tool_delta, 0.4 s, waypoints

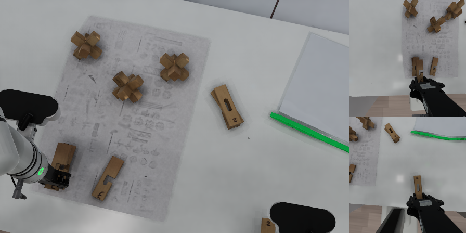R 174 903 -7, -6 99 11, 98 8 -16, 27. L -235 875 137, -1 100 -3, 98 1 -19, 27. Camera 949, 0 96 29, 100 0 0

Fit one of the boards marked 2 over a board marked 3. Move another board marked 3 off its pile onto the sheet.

R523395453551491495473 L487509412510492549473
